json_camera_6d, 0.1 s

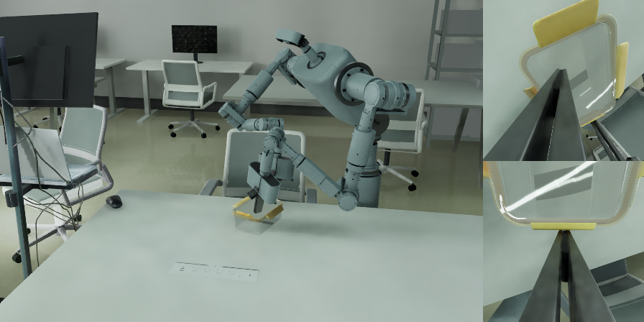R 132 150 1951, -7 97 24, -83 -19 52, 0. L 63 186 1796, -12 81 58, -53 -54 65, 0. Camera 879, 0 -94 -34
{"right": {"position": [0.132, 0.150, 1.951], "rotation": [-0.551, 0.160, -0.819, -0.831, -0.189, 0.523], "gripper": 0.000}, "left": {"position": [0.063, 0.186, 1.796], "rotation": [-0.837, 0.232, -0.496, -0.534, -0.544, 0.647], "gripper": 0.000}}

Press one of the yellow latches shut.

{"right": {"position": [0.131, 0.151, 1.950], "rotation": [-0.544, 0.154, -0.825, -0.836, -0.187, 0.516], "gripper": 0.000}, "left": {"position": [0.065, 0.188, 1.796], "rotation": [-0.838, 0.239, -0.489, -0.535, -0.534, 0.655], "gripper": 0.000}}
